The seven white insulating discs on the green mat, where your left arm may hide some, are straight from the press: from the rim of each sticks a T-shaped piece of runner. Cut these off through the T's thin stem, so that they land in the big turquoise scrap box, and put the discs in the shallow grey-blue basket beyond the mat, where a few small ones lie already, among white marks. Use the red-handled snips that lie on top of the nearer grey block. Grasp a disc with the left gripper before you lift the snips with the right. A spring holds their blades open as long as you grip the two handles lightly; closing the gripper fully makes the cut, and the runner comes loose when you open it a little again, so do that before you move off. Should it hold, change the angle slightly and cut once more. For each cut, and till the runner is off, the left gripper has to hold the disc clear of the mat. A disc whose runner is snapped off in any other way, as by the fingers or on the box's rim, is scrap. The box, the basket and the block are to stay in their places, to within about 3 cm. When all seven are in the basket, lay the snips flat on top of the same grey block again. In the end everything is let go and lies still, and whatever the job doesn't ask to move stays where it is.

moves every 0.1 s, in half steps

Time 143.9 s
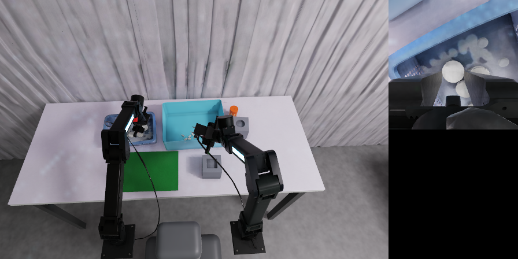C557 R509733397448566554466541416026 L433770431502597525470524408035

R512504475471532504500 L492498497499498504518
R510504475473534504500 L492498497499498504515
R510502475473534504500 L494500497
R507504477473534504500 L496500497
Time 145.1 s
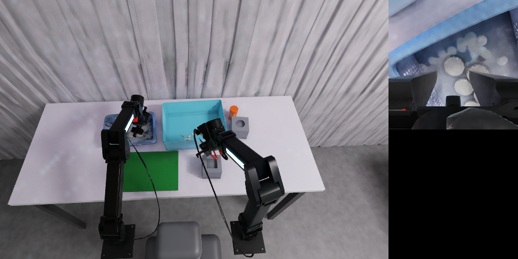C557 R516739382482591538416506447026 L432769430501597525471524407051

R507512481478540501500
R507514481480540501500
R509516481480540501500
R507526481480540501500
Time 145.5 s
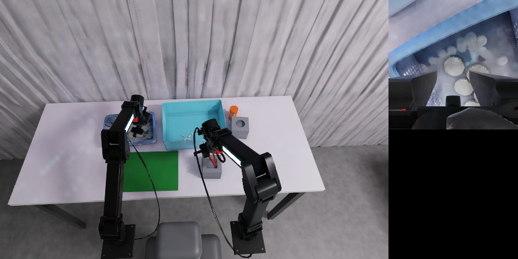C557 R518743377492596528405501469027 L432769430501597525471524407051

R507534481480540499500
R504522488488526500500
R500520498498512502500
R497522506
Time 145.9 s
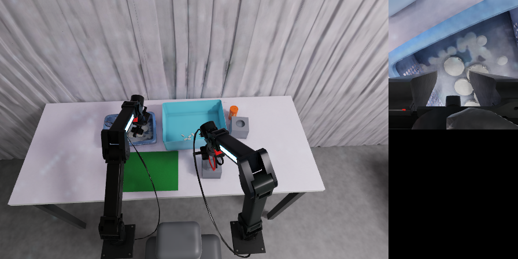C557 R520748374497598521402501482027 L432769430501597525471524407051

R495528507
R495522507
R495516507
R495508507
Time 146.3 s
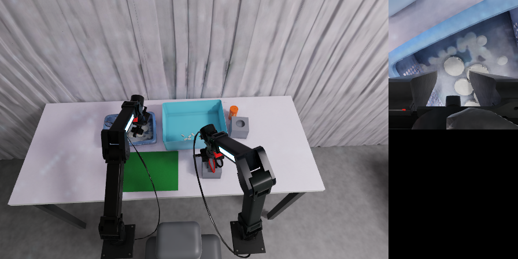C557 R520752374497598521402501483027 L432769430501597525471524407051

R495510507
R495512507
R497516506
R495514507
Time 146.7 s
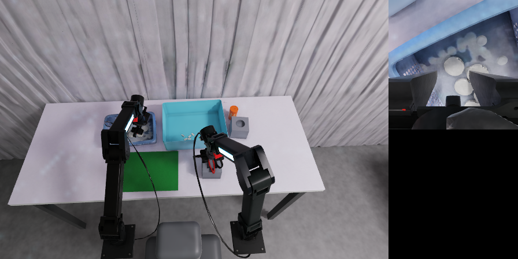C557 R520755374497598521402501483027 L432769430501597525471524407051

R495508507
R495502507
R495500505
R495500505
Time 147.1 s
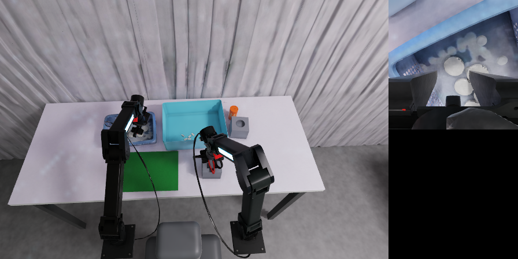C557 R520755374497598521402501483027 L432769430501597525471524407051

R495500505
R497500506
hold
hold
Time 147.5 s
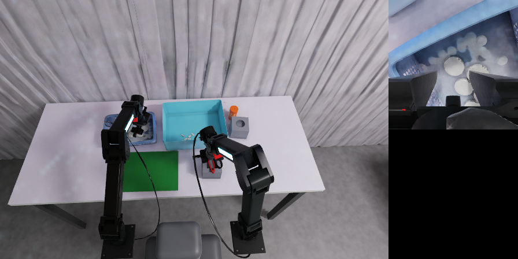C557 R519755375497597522402500483027 L432769430501597525471524407051

hold
hold
R500500502500500500528
R500500500500500500528
R498500500498500502515
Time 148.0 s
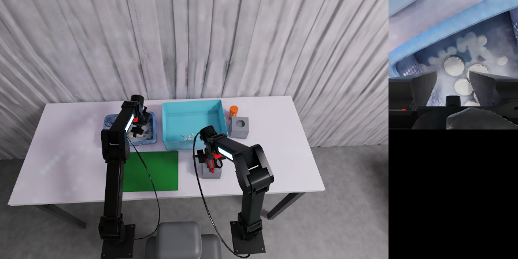C557 R519755375496597523401500483053 L432769430501597525471524407051

hold
hold
hold
hold
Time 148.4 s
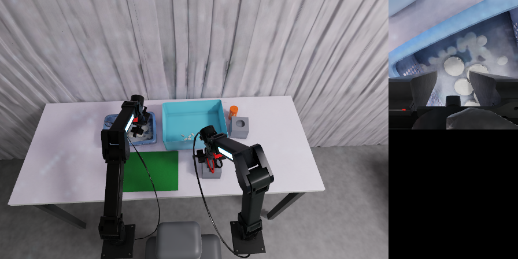C557 R519755375496598522401499483053 L432769430501597525471524407051

R500486498 L500476498
R500472498 L500452498
R501450494 L501424490504500499500
R499436490 L501412482508500499500
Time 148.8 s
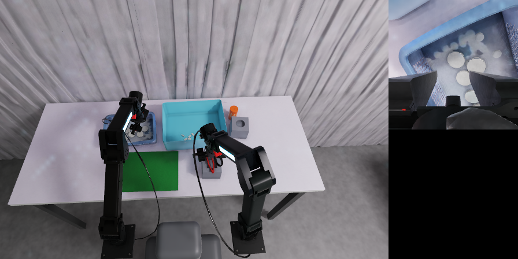C557 R519749375496598521401500483053 L432759429501597526471525408051

R501426476 L503412466512500500500
R501422464 L505416454516500498500
R502450474 L507428454520502499500
R502482488 L506436460522502499500
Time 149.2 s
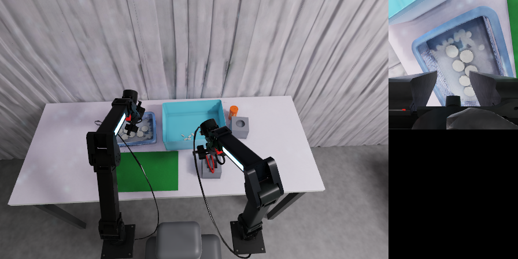C557 R519738371495597522402499483053 L431743419501594535471534410051

R503500496 L507448465520502499500
L507448463520502499500
L507446463520502499500
L505448466518502499500
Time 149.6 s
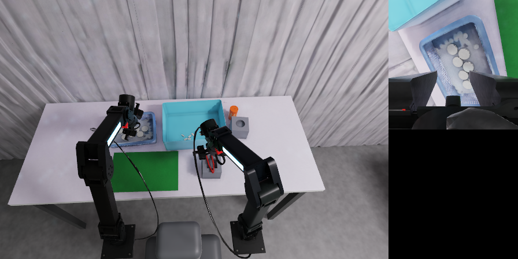C557 R519738371495598521402499483053 L432734410502589545471543415051

L505466482514502500500
L504474486512502500500
L504476484510502499500
L504472484510502499500
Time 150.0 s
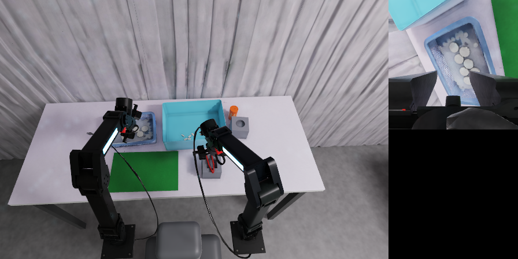C557 R519738371496598521401499483053 L432728406502586550471549418051

L506476489510502499500
L505482491508502499500
L505484495508502499500
L505484495506502501500
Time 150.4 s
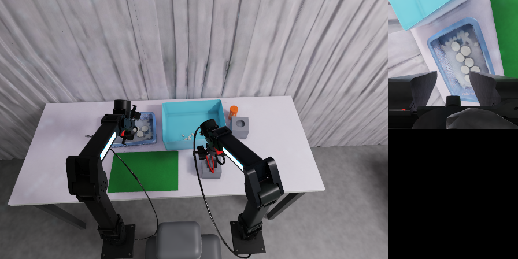C557 R519738371496598521401500483053 L432726403502584553470552420051

L505484495506502501500
L505484495506502501500
L503486496
L504490501
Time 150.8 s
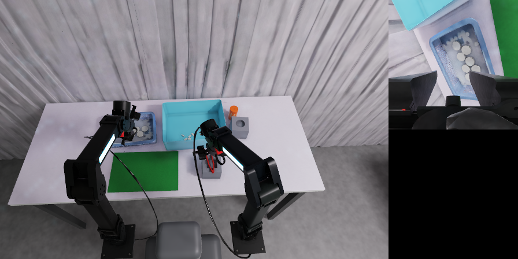C557 R519738371496598521401500483053 L433723401502584555470553421051

L504494503
L504496503
L503496505
L503496505
L501496504
hold
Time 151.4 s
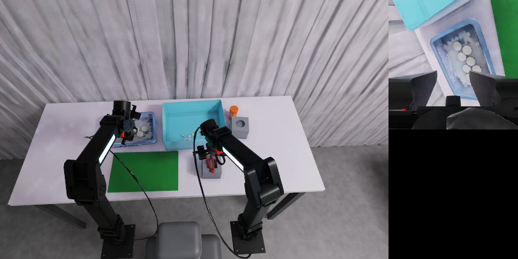C557 R519738371496598521401500483053 L433723402502583556470554421051

hold
hold
hold
hold
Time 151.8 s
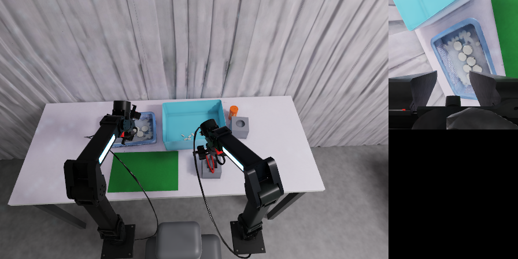C557 R519738371496598521401500483053 L433723402502583556469554421051

hold
hold
hold
hold
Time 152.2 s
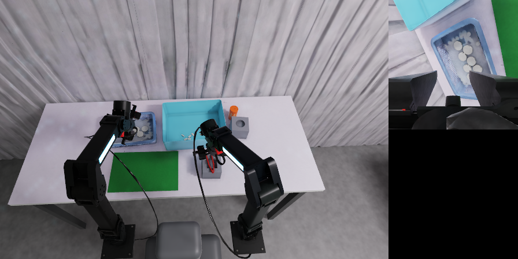C557 R519738371496598521401500483053 L433723402502583556469554421051

hold
hold
hold
hold
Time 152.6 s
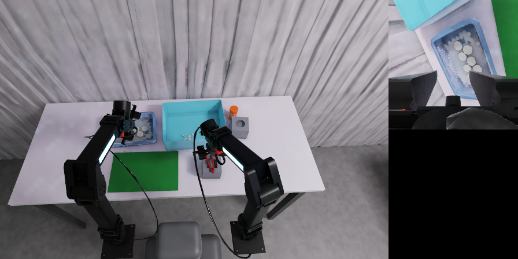C557 R519738371496598521401500483053 L433723402502583556469554421051

done
